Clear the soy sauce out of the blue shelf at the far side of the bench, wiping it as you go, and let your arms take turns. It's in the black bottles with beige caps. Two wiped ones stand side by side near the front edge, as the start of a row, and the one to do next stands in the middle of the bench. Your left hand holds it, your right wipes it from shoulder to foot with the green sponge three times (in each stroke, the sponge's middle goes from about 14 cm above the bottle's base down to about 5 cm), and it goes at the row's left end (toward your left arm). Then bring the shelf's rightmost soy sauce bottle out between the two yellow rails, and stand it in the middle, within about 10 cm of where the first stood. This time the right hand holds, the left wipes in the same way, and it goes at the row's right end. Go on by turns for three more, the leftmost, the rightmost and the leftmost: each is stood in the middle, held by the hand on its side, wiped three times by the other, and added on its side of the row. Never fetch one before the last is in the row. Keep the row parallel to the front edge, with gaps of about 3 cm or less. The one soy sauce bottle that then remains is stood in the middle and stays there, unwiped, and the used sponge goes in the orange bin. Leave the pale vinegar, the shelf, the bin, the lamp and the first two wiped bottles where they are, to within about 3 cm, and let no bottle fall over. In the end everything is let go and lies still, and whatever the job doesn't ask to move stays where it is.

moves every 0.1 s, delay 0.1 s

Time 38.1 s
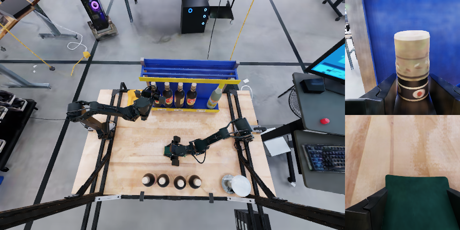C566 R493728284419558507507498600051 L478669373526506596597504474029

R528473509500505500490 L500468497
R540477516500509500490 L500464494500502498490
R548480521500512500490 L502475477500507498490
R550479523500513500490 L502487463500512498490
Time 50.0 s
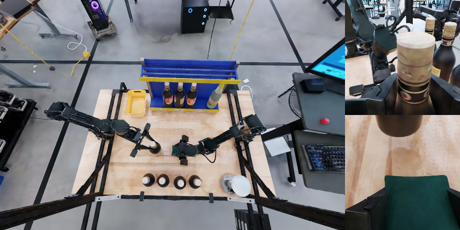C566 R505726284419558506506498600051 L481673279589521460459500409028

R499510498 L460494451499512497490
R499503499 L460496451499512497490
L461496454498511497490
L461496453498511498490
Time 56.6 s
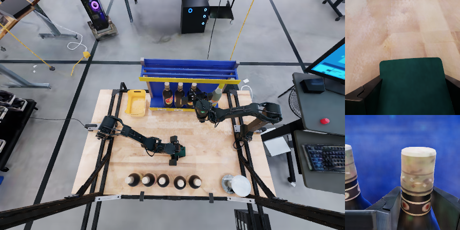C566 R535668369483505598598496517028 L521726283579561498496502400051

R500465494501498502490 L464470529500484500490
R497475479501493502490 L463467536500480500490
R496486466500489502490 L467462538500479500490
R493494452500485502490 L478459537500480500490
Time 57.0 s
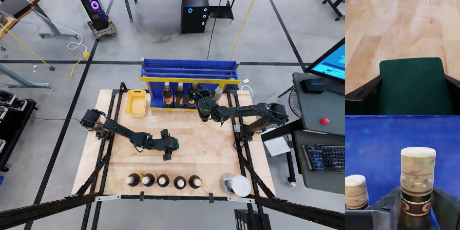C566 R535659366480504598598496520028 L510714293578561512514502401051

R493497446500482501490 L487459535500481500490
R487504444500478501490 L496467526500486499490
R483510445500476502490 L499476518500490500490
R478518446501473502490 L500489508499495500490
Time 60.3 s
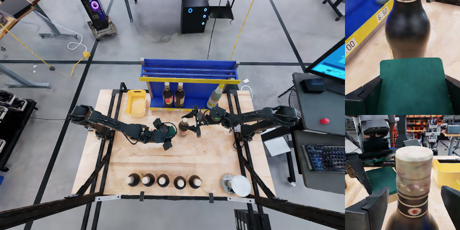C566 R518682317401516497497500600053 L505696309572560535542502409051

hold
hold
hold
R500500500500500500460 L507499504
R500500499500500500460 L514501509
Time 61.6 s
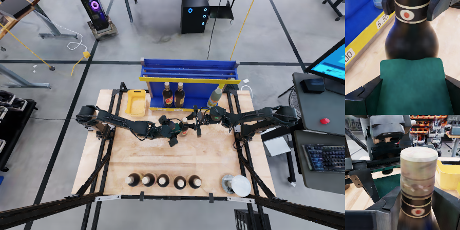C566 R518682317401515495495499600028 L513696313571561535542502409051

hold
R500502500
R500503500
R500503500
hold
R500502500 L502508500
R500502500 L502516500
R500502500 L502532501
L503545502
L503550503
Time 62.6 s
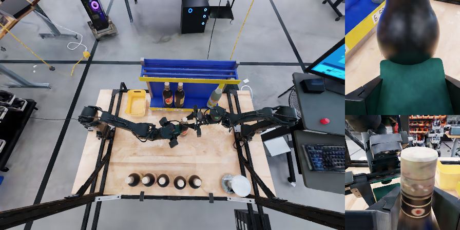C566 R518682317401515496496499600028 L513704313572560534542501409051

L502549503
R500502499 L502538503
R500502499 L501526502
R500503499 L493504498
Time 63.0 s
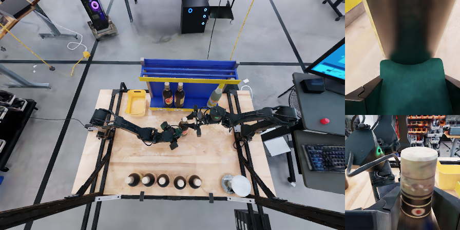C566 R517682317401515496496499600028 L514722313572561534542502409051

R500503499 L485489494
R500502499 L487465495
R500503500 L492448497
R500503500 L500438501
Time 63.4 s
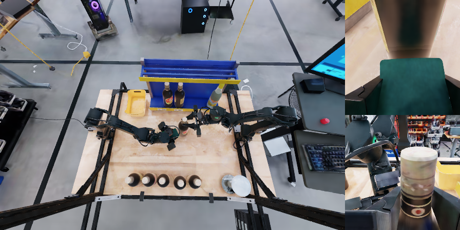C566 R517682317401515496496499600028 L510714312571561535542502409051

R500502499 L504438503
R500502499 L508464505
R501503499 L510491506
R501502500 L508512504
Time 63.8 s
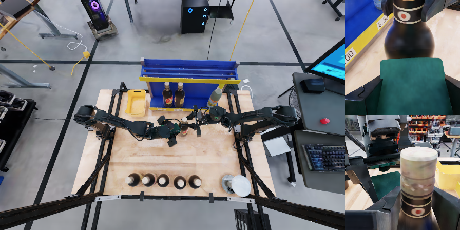C566 R517682317401515496496499600028 L512695313572561535543502410051

R501503500 L504517501
R500503499 L502532501
R500503499 L503544502
R500502499 L503549502
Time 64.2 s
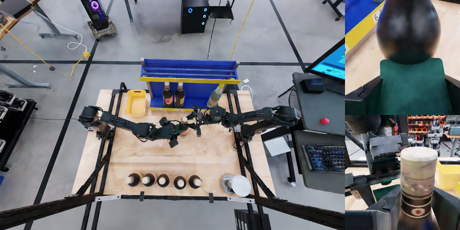C566 R517682317401515496496499600028 L513702313572560534542502409051

R500502499 L503548502
R500503499 L502537503
R500503499 L501527502
R500502499 L493505497
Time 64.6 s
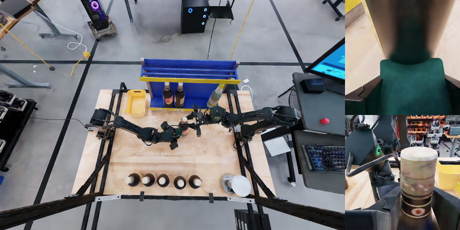C566 R517682317401515497496499600028 L514722313572561534542502409051

R500502499 L485489494
R501503499 L486464494
R500502499 L491448497
R500503499 L500438501
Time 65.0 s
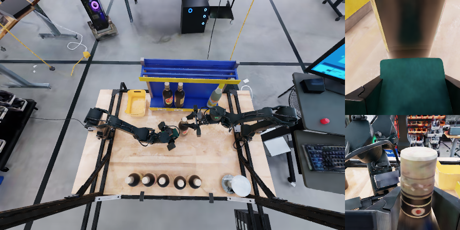C566 R517682317401515496496499600028 L510717312571561535542502409051

R500502499 L505438503
R501503499 L509464505
R500502499 L510491506
R500503499 L507512504
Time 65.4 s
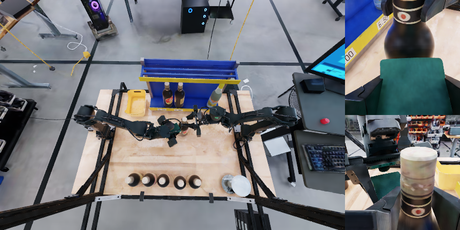C566 R517682317401515496496499600028 L512695313572560535543502410051

R500502499 L504517502
R500502499 L503532501
R500502499 L503543502
R500502499 L503550502
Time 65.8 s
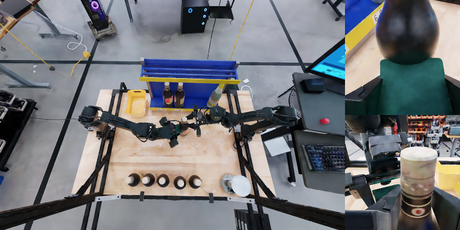C566 R517682317401515497496499600028 L513704313572560534542502409051

R500502499 L503549503
R500502499 L502538502
R500502499 L501527501
R500502499 L501512501
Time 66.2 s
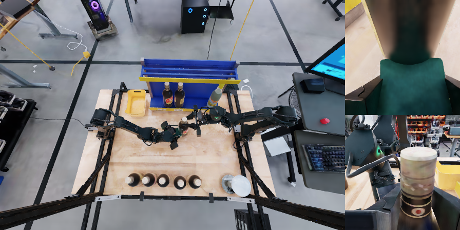C566 R517682317401515497496499600028 L514721314572561534542502409051

R500502499 L500504501
R500502499
R501503499
R500502500
R500503500
R500502499
R501502499
R501502499
R501502500
R500502500
R500502499
R503490493 L491499492500501500490
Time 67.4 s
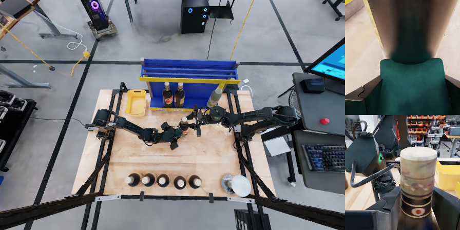C566 R517682317401515496496499600028 L514724314571561535542502409051

R506477488 L482498484500502500490
R513469473500491501490 L492500470501510500490
R519469460500483502490 L508500461500517500490
R525477446500475503490 L519500455500522500490
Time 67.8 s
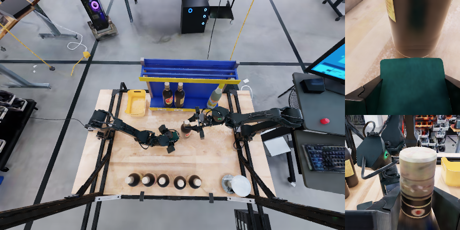C566 R521678309403520489489500599028 L511723306574560529535502406051

R528485440500471503490 L521502453500523500490
R530491438499469503490 L521504454501522500490
R530491438499468503490 L520506457501521500490
R531492438499468503490 L513512472500513500490
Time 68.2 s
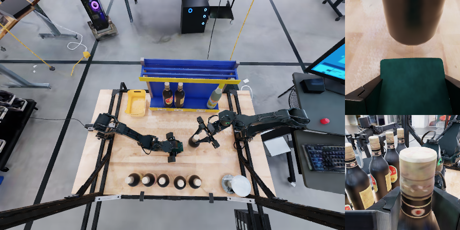C566 R532674286415518451451502587028 L519725288579561505505502400051

R531493438499468504490 L506517486499507500490
R531495439499469503490 L502512496
R531496439499469503490 L500505498
R529497442499470503490
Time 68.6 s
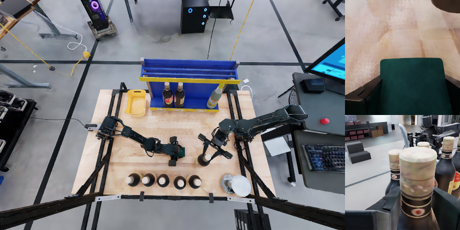C566 R543674264439516422421502562028 L521729282580561497496501400051

R527498446498472503490
R517502458498480502490
R507507469499487502490
R498512482499494502490
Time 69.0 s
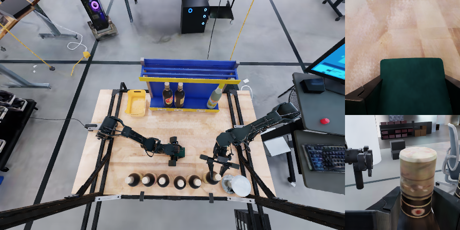C566 R553676241474514405404503527028 L521729282579561497495501400051

R493515489
R495514496500500502490
R498512499501500502490
R500507500
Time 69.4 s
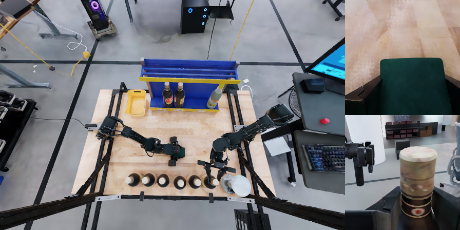C566 R552682236477513404403501523028 L521730282579561497495501400051

R500504501
R499504501
R499504501
R500503501
R500503501
R499504501
R499504501
R499504501
R499503501
R500499502501501499540 L499499500501500501518
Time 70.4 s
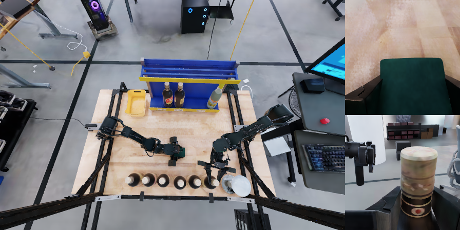C566 R552682236478512403403499522028 L521730282579561497495501400051

R500494503501501499540 L500498501501500500518
R502494516500500499540 L493485501500500500516
R505494528499500501527 L486473502500499499500
R503503539502505500512 L481458515500491496500
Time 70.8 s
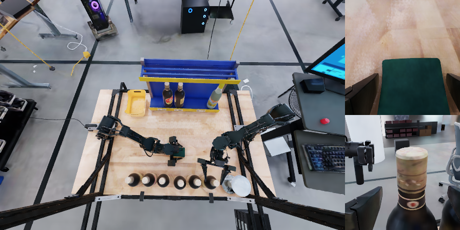C566 R552681240476514404403501524071 L519726282579561497495501400068

R499507543504511499505 L478452529500483492500
R487516536506520498500 L478448543501475488500
R478523527508526497500 L479448550503471487500
R472526523509530495500 L479449554505469487500
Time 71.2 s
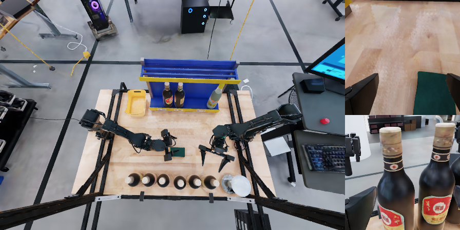C566 R551684254464519409407500537079 L512710292584553514515502401068

R471526524509531494500 L479450555506468487500
R472526524508531493500 L478454559507468487500
R473526524507531493500 L479456560508468487500
R473526524506531492500 L480460562510468489500
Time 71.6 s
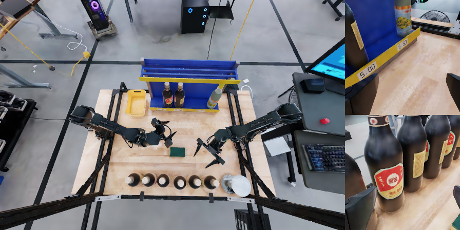C566 R539696265429535439434500576079 L504687317575532558561504421068

R473527524506531491500 L480462563511468490500
R473526524505531491500 L482470558511472493500
R474526525504531491500 L485475550510476494500
R477523522502527491500 L490483536507483496500
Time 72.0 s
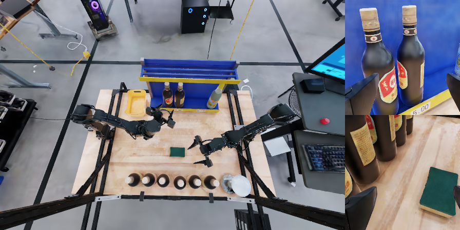C566 R529707274416549476471498596079 L497673342547512587588504452068

R480520518501524492500 L493489526505488498500
R485514513500517495500 L497495512502495499500
R490509509500512497500 L499498504
R495504505500506498500
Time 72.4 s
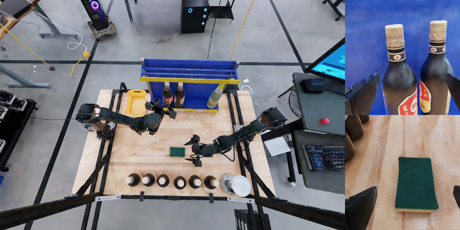C566 R522715281418557502501498600079 L495670351535505593593505465068

R498501502
hold
hold
hold
